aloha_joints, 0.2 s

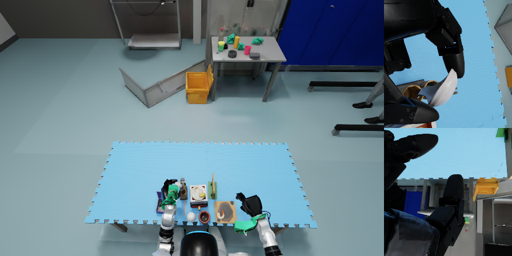R joints 16 -55 -8 -19 -32 -8 -10, 276 -216 188, 46 25 -85, 74 42 52, 39, tips -3 59 135, -5 105 133, -43 38 56. L joints -23 5 -2 -26 -5 70 28, 367 102 208, 60 -68 -42, -75 -66 -1, 41, tips 9 -62 134, 7 -109 136, -38 -38 67. Camera -45 6 1182, 64 2 -77, -1 -100 -3
[-0.397, 0.094, -0.026, -0.454, -0.086, 1.217, 0.488, 0.39, 0.009, -0.062, 0.134, 0.007, -0.109, 0.136, -0.038, -0.038, 0.067, 0.286, -0.953, -0.133, -0.333, -0.560, -0.147, -0.170, 0.37, -0.003, 0.059, 0.135, -0.005, 0.105, 0.133, -0.043, 0.038, 0.056]

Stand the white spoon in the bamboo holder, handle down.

[-0.412, 0.082, -0.034, -0.439, -0.086, 1.234, 0.494, 0.00, 0.009, -0.062, 0.134, 0.007, -0.109, 0.136, -0.038, -0.038, 0.066, 0.286, -0.953, -0.133, -0.334, -0.560, -0.147, -0.170, 0.43, -0.003, 0.059, 0.135, -0.005, 0.105, 0.133, -0.043, 0.038, 0.056]
